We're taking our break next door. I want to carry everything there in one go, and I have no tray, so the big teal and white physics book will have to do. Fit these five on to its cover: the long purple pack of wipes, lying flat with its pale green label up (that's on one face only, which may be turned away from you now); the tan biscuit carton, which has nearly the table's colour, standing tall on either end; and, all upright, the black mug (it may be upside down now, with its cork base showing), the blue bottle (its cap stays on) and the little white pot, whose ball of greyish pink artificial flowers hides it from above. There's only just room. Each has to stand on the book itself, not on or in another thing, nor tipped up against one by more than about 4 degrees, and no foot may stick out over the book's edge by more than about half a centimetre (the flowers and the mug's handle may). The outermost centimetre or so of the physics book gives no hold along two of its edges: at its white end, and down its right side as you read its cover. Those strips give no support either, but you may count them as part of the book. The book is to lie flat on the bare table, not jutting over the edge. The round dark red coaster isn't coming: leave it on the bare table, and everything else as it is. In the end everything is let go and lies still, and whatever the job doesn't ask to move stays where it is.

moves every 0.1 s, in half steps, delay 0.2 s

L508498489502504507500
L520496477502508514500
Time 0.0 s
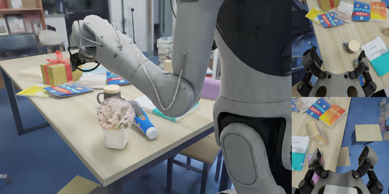C525 R581572566435557551562500579121e649566466 L445567469475558577595499532121e524563378

L550494438504514521500
L577490408509520527500
L583502387510518520500e603452358
L581512383509514512500e597434363
L571524383505516506500
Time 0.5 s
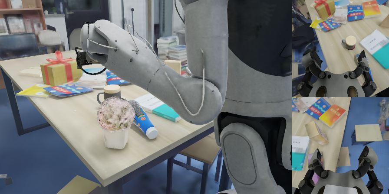C525 R581572566435557551562500579121e649566466 L459563454476545586597515519121e537558363

L562532389504514501500
L542544392506512495500e528402388
L537560392506516492500e498394388
L525578391506516489500
L517586392507514485500
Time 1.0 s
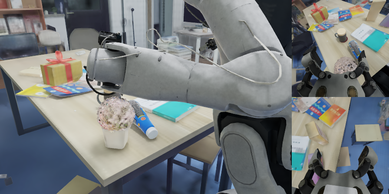C525 R581572566435557551562500579121e649566466 L473569429489535593599516505121e549540337

L503596397508514483500e425450450
L498604403506514482500e391454455
L496616409503514482500
L493620417503512482500
L491602456500508490500
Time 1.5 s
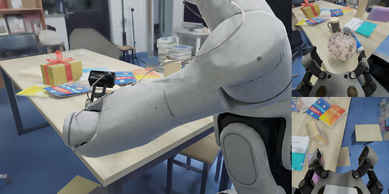C525 R581572566435557551562500579121e649566466 L475592404505527596600504494121e534529326

L491582488e434524528
L497548518e458516518
L502528527
L503510520
L500502507
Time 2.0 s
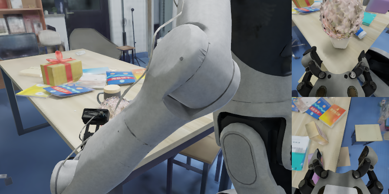C525 R581572566435557551562500579121e649566466 L474609400510527596599499490121e518533329

hold
hold
L502504514501496498500
L503506525
L505506539503494500500
L505506546502494501500
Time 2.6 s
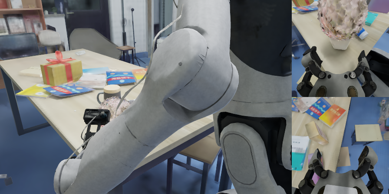C525 R581572566435557551562500579121e649566466 L474611403508527596600499492121e519534330

L505506549e502508507
L501504548e490508507
L504508541
L502506534
L501504526502500501460
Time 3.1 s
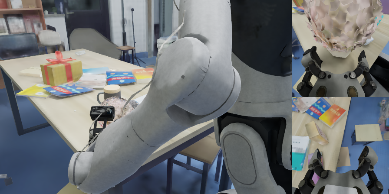C525 R581572566435557551562500579121e649566466 L475613414506527596600499494121e520537332

L503502520501500498460
L502502511501500498460
L501498506500500500460e491496498
L500500503500500500460e492494497
L502500501500500500460
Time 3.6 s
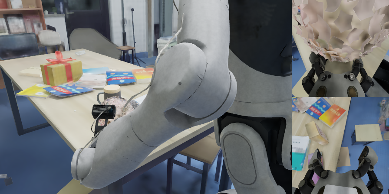C525 R581572566435557551562500579121e649566466 L475614417505526596600499495088e520539334

L503500500500500500460
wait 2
L500490500
L500480500
L515452517
L529428532
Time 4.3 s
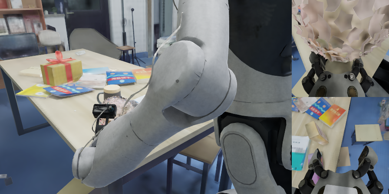C525 R581572566435557551562500579121e649566466 L475613417506527596600499495088e521537332

L558418556501506498490e528458466
L574422571498510496490e517462471
L588430582498518496490
L589438585498520496490
L592450590499522494490
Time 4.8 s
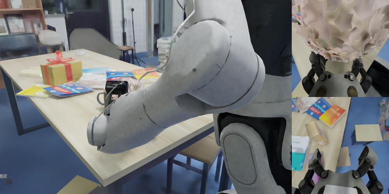C525 R581572566435557551562500579121e649566466 L489597431512530595599497488088e525531327

L595456593501522496490e478516513
L597470597502522497490e469528524
L600480596504526498490
L602492598506526499490
L599496598507524500490
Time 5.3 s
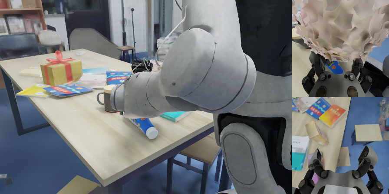C525 R581572566435557551562500579121e649566466 L516590455533532589594494467088e523538333

L602506598508522499490
L598514595509522502490
L600522594509522502490
L598524592509522502490e494556594
L586530578507514500490e501542581
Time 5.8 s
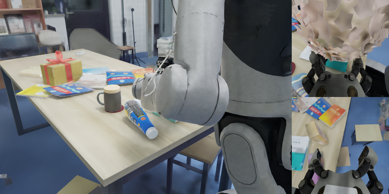C525 R581572566435557551562500579121e649566466 L538595476548529583587497451088e522551348

L573534566507508500490
L546532535
L521524516
L502512507
L504500505
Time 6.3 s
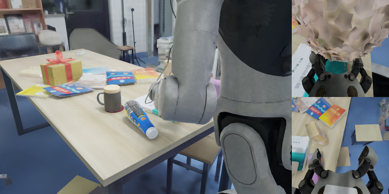C525 R581572566435557551562500579121e649566466 L552604488553527580583500445088e523559362

L502494504
L502494504
L500496503
hold
hold
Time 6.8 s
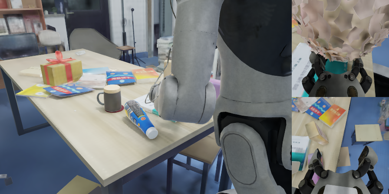C525 R581572566435557551562500579121e649566466 L553604488553526580583500445088e523559363

hold
L498506499500500497490
L498512496499500494490
L500520497
L501522498
L500516500
L498512499
L500506500498500499517
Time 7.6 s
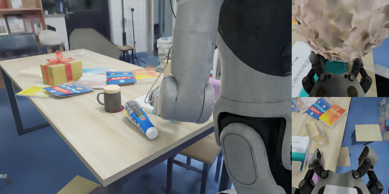C525 R581572566435557551562500579121e649566466 L553607488554525580583497445088e523560364

L501504498498500499517
L500502500500500500515
L500506497
L500506497
L498508496
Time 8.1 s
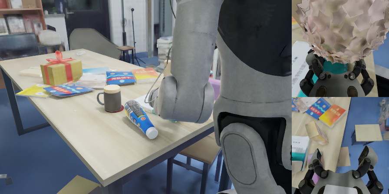C525 R581572566435557551562500579121e649566466 L553607489554524581583497445103e523560365

L498508496
L500506497
hold
hold
hold
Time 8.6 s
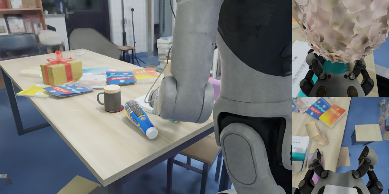C525 R581572566435557551562500579121e648566468 L553608488554524581583497445103e522559364

R487506480492496491500 L496498492
R476510462485492483500 L491496486
R457510434478488473492 L480492470
R450516414471486463492e508482569 L473488459
R449514411472484461482e561450612 L456476442490496497500
R467518422479486459486 L447460432479494494500
R490526434484488455482 L447448444466492489500
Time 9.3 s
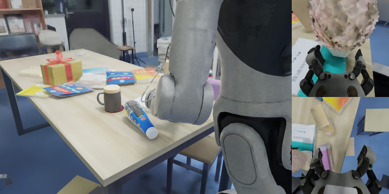C525 R571577548449581528556507583110e651560480 L548606480554527580584495445103e520556358

R501526443487488458489e542372643 L453446462455490486500
R510524457492492461489 L454430478451488485508e472480481
R513520467494494465494 L450426480449488484508e448484498
R508520463493494470500 L447406484447490480510
R511520466496496469500 L440392490443490479506
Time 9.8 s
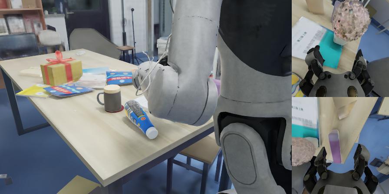C525 R569585530477597511550502586088e659537509 L536593469553552568585462463110e514551351

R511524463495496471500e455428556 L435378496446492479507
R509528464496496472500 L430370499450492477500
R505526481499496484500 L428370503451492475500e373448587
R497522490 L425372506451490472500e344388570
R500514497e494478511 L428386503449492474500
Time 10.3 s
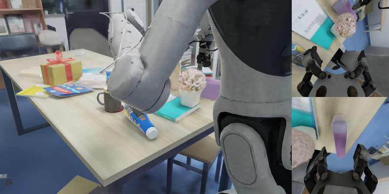C525 R571592521500600506547495588088e651522522 L522564466564566540572430500119e491543364

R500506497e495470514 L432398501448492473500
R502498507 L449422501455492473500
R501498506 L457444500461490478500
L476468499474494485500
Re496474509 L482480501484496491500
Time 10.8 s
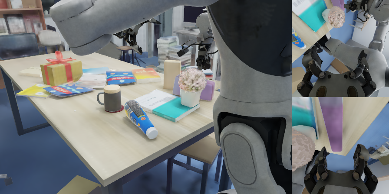C525 R571594520500600506547495588088e649519523 L509541465580558517549421537119e466517376

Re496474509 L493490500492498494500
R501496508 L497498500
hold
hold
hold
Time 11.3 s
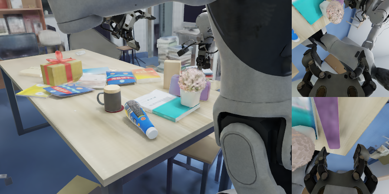C525 R571593521500600506547495588088e649516524 L507539465582556514545422543119e463508378

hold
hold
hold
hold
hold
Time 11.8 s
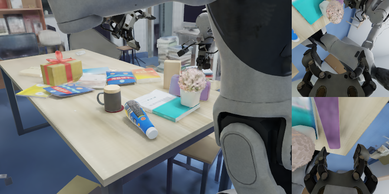C525 R571594520500600506547495588088e649516524 L507539465582556514545422543119e463508378

R479504504504502508500
R458506508507504518500
R432518506513498530500
R415526506519494537500
R432544496512494524500
R450558492504496508500
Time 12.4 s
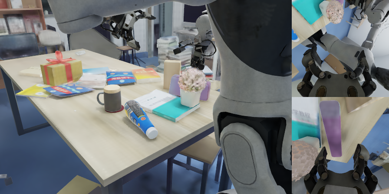C525 R558596524480596517548495587088e647520524 L507539465582556514545422543119e463508378

R470554497500498500460
R481544495498498499460
R492524497500500500460
R498510496500500500460
R503508492498498499460
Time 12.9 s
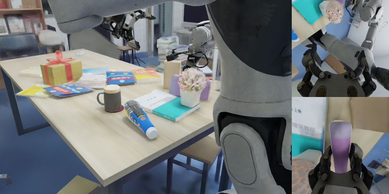C525 R550606525475595518547495588051e642526522 L507539465582556514545422543119e463508378

R503508492498498499460
R502508494498500499460
R504508495498500499460
R505506494
R505506494
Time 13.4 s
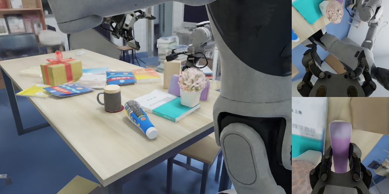C525 R550606524475595519547495588048e642525522 L507539465582556514545422543119e463508378

R503506492
R503506492
R503506492
R505506494
R504506495
R504498495
R504492495
R498460493
R488430493500498500490 Le496478499
R464412485509472514490 Le494474498
R455412473516448525490 L497500498
R463424467518440526490e538486496
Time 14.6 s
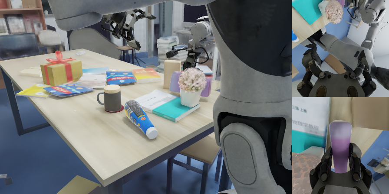C525 R548596521473595517540495591048e644523523 L507539465582556514545422544119e463507378

R468434466521440526490e540490493
R472442461518442526490
R474446458516440525490 Le496474499
R476444459518440526490 Le496474499
R478444456518442526490
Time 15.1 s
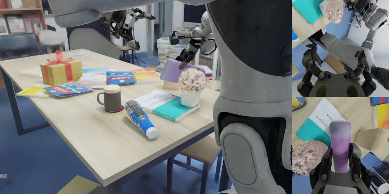C525 R539579509442581505483481597047e652518523 L507538465582555515545422543119e462505378

R480446450516440525490
R480446447515440524490
R482446444515440524490e508500496 L501506506
R482446441513440525490e498506499 L502508511e496484509
R483448439512440524490 L506530545494500505500e494492554
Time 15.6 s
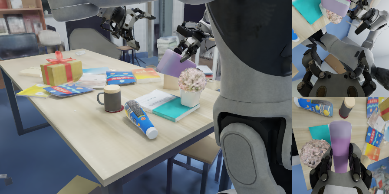C525 R535566494430568478440461570047e655515523 L507539466582556515545422543119e462503382

R485452441512440524490 L509548574489502512500
R482450444512438524490 L515548587488506513500
R484454448510438523490 L513538585488508513500
R486460456510438523490 L516532575490508510500
R489466462509438522490 L518532566494504508500
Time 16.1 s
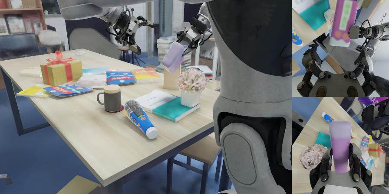C525 R533557480438558448423444530047e651515524 L509548482577563507552430548119e463503396

R490474477507452518490 L517526538e511482548
R491482486506464512490e451468515 L516520515e503478522
R492492494504482505490e472470511 L504510501
R494494501503494502490 L503504500
R497494500
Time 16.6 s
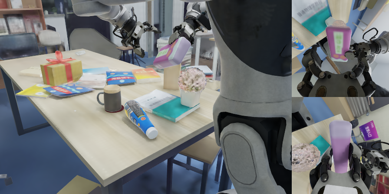C525 R532552475454555430425434497047e640513527 L513554490575566504555433550119e465502409

R498494499
R498496499
R498496499
R498496499
hold
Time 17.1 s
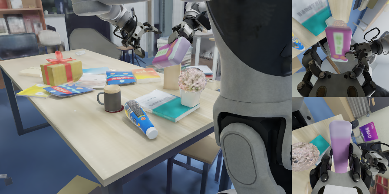C525 R532552475454554430426433497047e639511527 L513554490575566504556433550119e465502410

hold
hold
L510510500500500497500
L521520499
L534534495499500494500
L540538493500500490500
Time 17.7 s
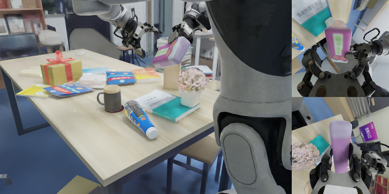C525 R532552475454554430426433496047e639511527 L514556491576565505555433549119e465503410

L542540494500500493500
L541536499e504508508
L538528499e504502511
L531526496
L521518499
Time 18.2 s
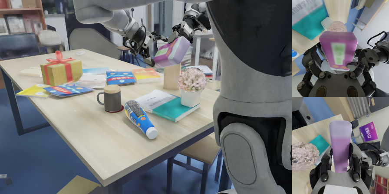C525 R532552475454554430426433496047e639511527 L524564491578562505552430549119e466507410

L515514497
L507508498497500500460
L504504498497500500460
L503502500498500499460
L504502498498500499460
